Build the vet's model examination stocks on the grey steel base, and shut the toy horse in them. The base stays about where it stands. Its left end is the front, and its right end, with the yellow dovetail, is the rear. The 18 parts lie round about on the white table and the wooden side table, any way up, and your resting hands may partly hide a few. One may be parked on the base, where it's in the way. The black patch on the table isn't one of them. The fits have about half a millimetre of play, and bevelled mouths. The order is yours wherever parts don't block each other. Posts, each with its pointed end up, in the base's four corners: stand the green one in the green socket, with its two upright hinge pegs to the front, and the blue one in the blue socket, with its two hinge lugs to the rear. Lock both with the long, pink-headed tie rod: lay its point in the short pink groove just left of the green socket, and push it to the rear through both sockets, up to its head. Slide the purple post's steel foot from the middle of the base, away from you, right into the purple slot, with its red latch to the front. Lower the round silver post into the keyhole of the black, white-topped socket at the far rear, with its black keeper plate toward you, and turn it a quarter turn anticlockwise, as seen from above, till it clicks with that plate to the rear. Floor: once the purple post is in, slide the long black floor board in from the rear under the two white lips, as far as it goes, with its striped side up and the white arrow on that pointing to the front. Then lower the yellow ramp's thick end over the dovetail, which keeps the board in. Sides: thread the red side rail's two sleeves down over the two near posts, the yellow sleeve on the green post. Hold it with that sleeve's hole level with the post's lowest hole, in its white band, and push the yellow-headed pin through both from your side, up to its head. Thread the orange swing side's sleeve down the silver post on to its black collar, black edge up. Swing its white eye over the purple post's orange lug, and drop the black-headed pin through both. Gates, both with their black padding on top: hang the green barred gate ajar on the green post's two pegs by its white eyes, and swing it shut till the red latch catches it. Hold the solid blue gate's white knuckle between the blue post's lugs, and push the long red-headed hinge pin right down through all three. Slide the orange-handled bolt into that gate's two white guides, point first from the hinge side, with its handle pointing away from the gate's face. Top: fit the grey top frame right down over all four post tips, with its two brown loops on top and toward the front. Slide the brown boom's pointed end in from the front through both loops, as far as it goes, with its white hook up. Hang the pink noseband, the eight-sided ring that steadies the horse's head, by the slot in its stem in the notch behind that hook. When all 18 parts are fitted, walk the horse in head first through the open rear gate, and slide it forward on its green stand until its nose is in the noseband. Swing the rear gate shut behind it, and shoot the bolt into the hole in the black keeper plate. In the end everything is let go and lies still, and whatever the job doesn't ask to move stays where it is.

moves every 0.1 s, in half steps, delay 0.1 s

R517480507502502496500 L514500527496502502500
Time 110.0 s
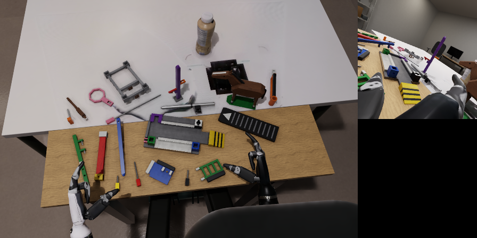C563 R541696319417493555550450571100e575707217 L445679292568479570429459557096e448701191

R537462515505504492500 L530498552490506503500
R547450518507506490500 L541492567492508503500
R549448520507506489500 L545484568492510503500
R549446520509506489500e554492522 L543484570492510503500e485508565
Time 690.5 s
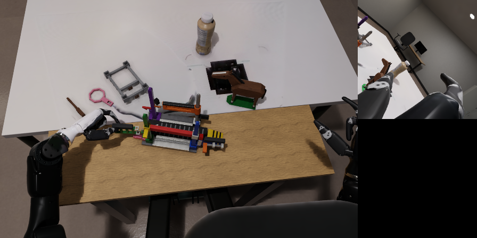C563 R589644326434494575545417533071e609697230 L451690335585553498502500600012e418682251

R510478521505508482500
R511484519503508486500
R509484517503508490500
R507486515503506490500
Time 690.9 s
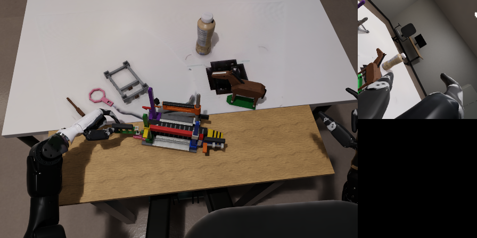C563 R591641330438499578538412529071e612695234 L450690335585553498502500600012e418682251

R507488515503506490500
R509488515503506490500
R507488511503504492500
R504490506
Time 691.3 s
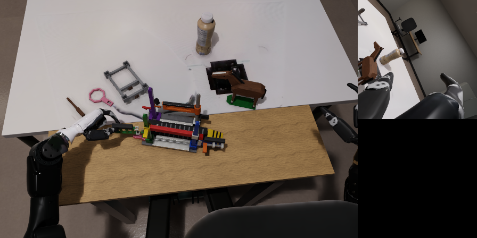C563 R592640332440502580534410527071e613693236 L450690335585553498502500600012e418682251

R502492502
R502494502
R502496502
R502496502
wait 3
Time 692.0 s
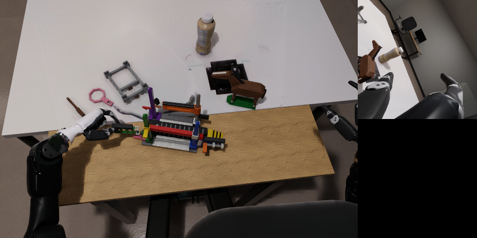C563 R592639332441502580533410527071e614693237 L450690335585553498502500600012e418682251

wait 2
L506496498
L510492499
L514492499502498498491
L512496499
L512498497
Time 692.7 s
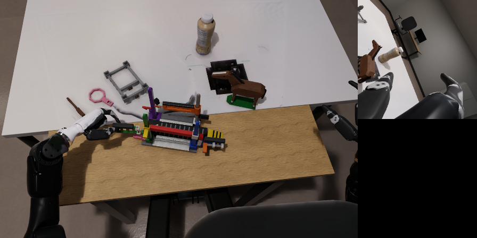C563 R592639332441502580533410527071e614693237 L452689334585553498502499600012e418683250

L512496499
L516492499
L514494499
L512500501
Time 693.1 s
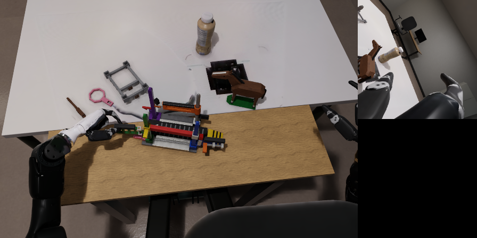C563 R592639332441502580533410527071e614693237 L453689334584554499501500600012e419683250

L510504501
L506508502
L504510502
L504508500
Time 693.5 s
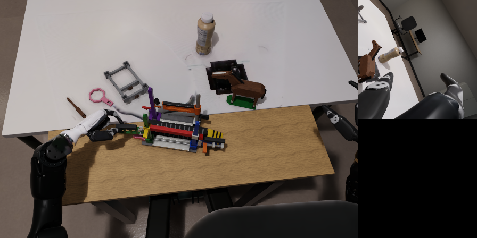C563 R592639332441502580533410527071e614693237 L454689334585553499502499600012e419684250

L504506500
L504504500
L504502500
L504502500
L504504500
L504502500
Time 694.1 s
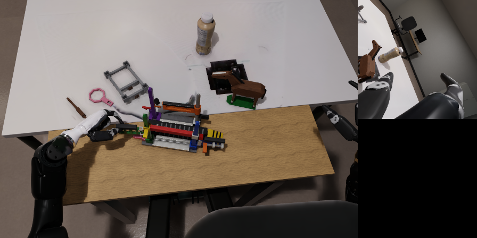C563 R592639332441502580533410527071e614693237 L454689334585553499502499600012e419684250

hold
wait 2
L502496502500498498491
L502490502
L504486502498498496491
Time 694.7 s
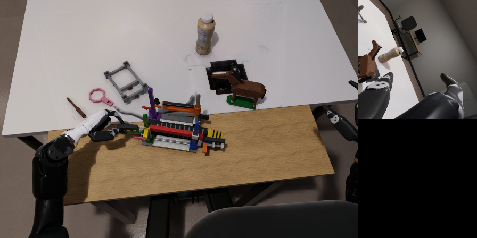C563 R592639332441502580533410527071e614693237 L455689334585552499501500600012e420684250

L500494502
L500502500
L502506500
L502508500
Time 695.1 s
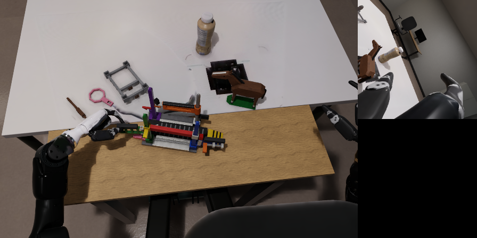C563 R592639332441502580533410527071e614693237 L455689335586551500500500600012e420684250

L502506500
hold
hold
hold
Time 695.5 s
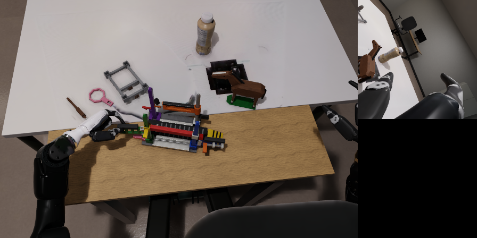C563 R592639332441502580533410527071e614693237 L455690335586551500500500600012e420685250

L500500498502502502491
hold
L498502498
L498506498
L498506500
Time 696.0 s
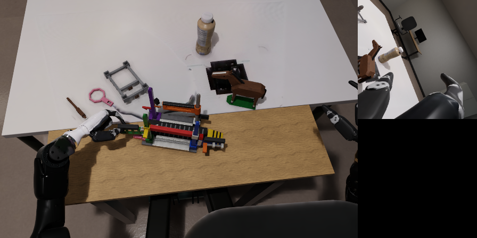C563 R592639332441502580533410527071e614693237 L455690334586551499501499600012e420685250

L498508500
L500508500
L500508498
L500508498
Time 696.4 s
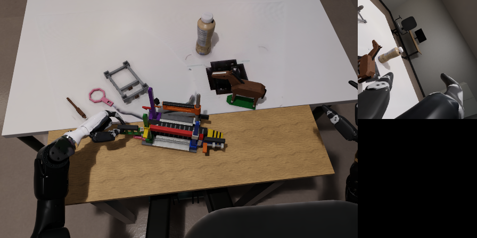C563 R592639332441502580533410527071e614693237 L455691334586552499501499600012e420685249

L500510500
L500512500
L502512498
L502512498
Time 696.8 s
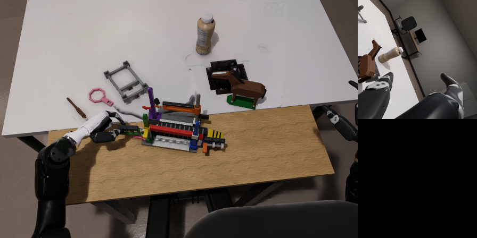C563 R592639332441502580533410527071e614693237 L455693335586552500501499600012e421685249

L500510498
L500510498
L500510498
L500508498
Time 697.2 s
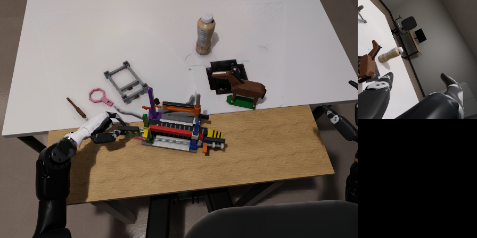C563 R592639332441502580533410527071e614693237 L455694335586551500501499600012e421685249

L500504498
L502504496
L500504498
L500504498
hold
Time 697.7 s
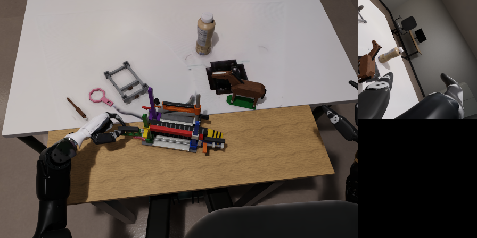C563 R592639332441502580533410527071e614693237 L455695335586552500501499600012e421686249

hold
L500500500500500500524
L500500500500500500524
L500500500500500500515
L500500500500500500505
hold
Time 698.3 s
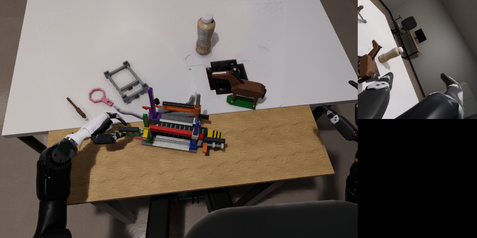C563 R592639332441502580533410527071e614693237 L455695334586552500501499600026e421686249

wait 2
L490488499
L482476501
L476468502
L472462504
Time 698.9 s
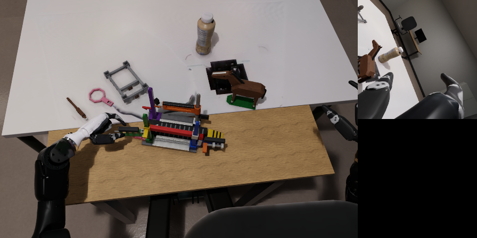C563 R592639332441502580533410527071e614693237 L452692334586552499502500600026e420684249

L480474502
L490486503
L498496502
hold
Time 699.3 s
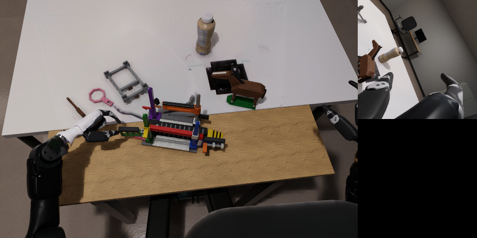C563 R592639332441502580533410527071e614693237 L450690334585552499501499600026e418683249

hold
L498496500
hold
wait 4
L495476508508488499521
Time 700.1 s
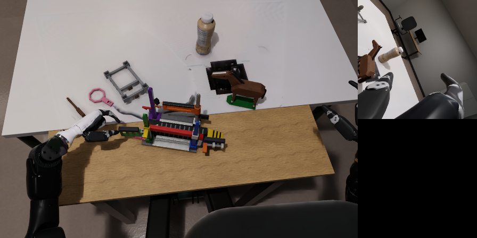C563 R592639332441502580533410527072e614693237 L450689334586551501500499600031e418684248

L489452513516476495521
L488480501523472494511
L493522487519474493500
L499540482509484493500
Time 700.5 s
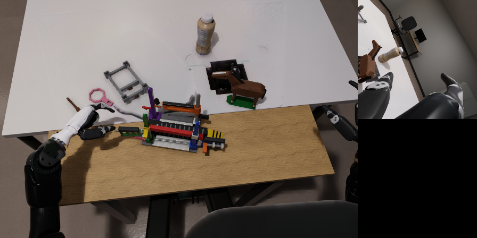C563 R592639332441502580533410527072e614693237 L447684336585548522483486598044e420687245

L507536489504490494500
L508526501506490496500
L510524503506492496500
L510522501506494496500
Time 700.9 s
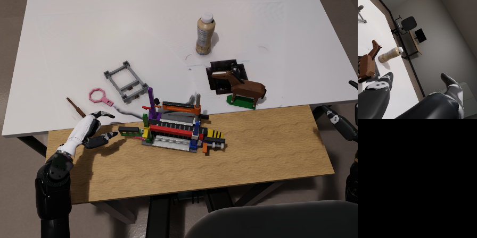C563 R592639333441502580533410527072e614693237 L448690335585544530476482595044e425693239

L508520501504494498500
L506520500504494498500
L508518503504494498500
L508518503504494498500
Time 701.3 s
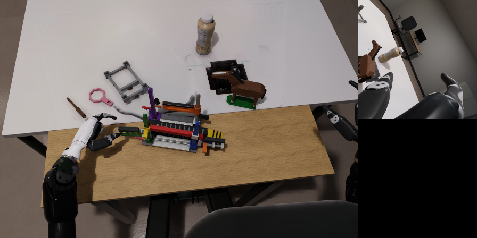C563 R592639333441502580533410527072e614693237 L449692335584542535471480594044e428695237

L506512500
L504508498
hold
hold
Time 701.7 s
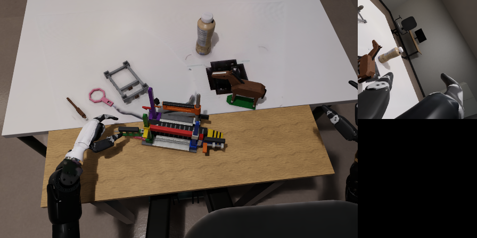C563 R592639333441502580533410527072e614693237 L450693335584542536470479593044e429696237

hold
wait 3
L500500506
L501500512
L501498516
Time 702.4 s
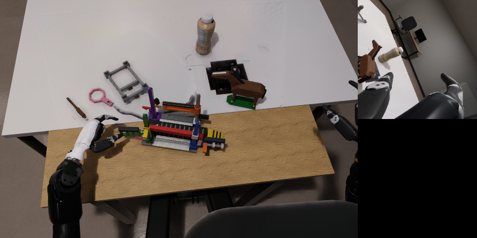C563 R592639333441502580533410527072e614693237 L449694336583542536470480593044e430696238

L503494516
L503496516
L505496516
L505496516
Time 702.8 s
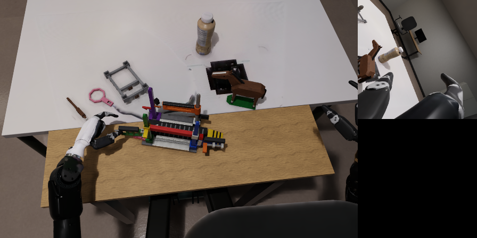C563 R592639333441502580533410527072e614693237 L449694339583542536470480593044e430695240

L505496514
L503498514
L503498516
L503496518
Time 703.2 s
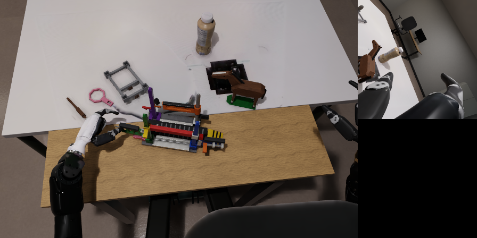C563 R592639333441502580533410527072e614693237 L449694342583542536470480593044e430694243

L505496518
L503496512
L505496512
L507498515
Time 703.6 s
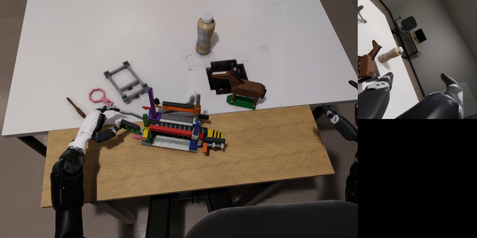C563 R592639333441502580533410527072e614693237 L450694344583542536470480593044e431693245

L509496517
L509496517
L507496515
L509496515
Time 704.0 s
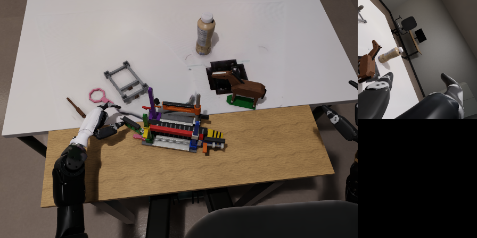C563 R592639333441502580533410527072e614693237 L451694347583542536470480593044e431692248

L509496515
L511496515
L511496515
L511496515
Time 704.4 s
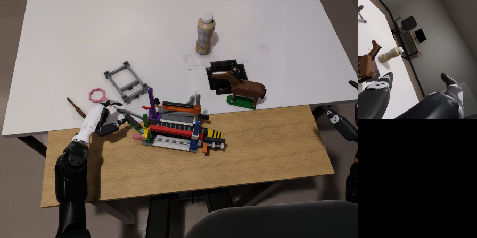C563 R592639333441502580533410527072e614693237 L452694349583542536470480593044e432692250

L511496515
L513498513
L515498511
L515496511
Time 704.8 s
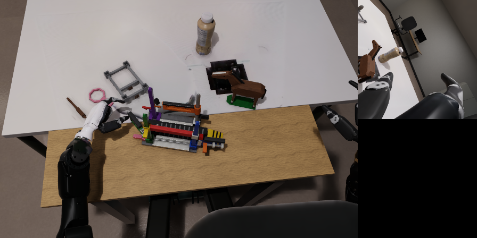C563 R592639333441502580533410527072e614693237 L454694351583542536470480593044e434691252

L513496511
L513496513
L513498511
L515498511
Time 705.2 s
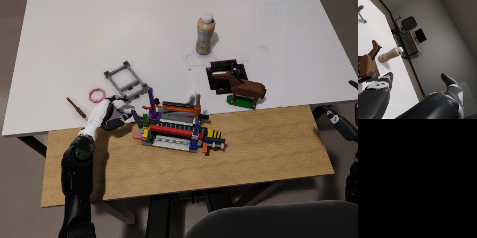C563 R592639333441502580533410527072e614693237 L456694353583542536470479593044e435691254

L515498511
L515498511
L515498509
L515498507
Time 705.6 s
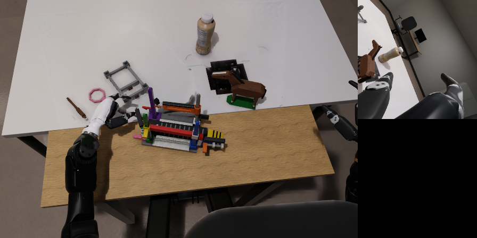C563 R592639333441502580533410527072e614693237 L459694355584542536470479593044e437691255

L516498505
L516498505
L516498505
L516498505
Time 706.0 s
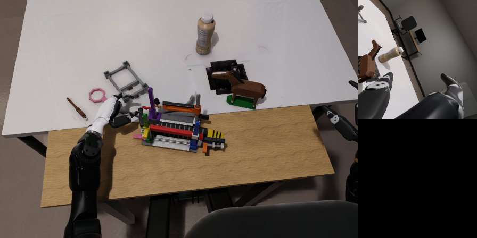C563 R592639333441502580533410527072e614693237 L461695356583542536470480593044e438691256

L518498505
L514496503
L512496503
L510496503
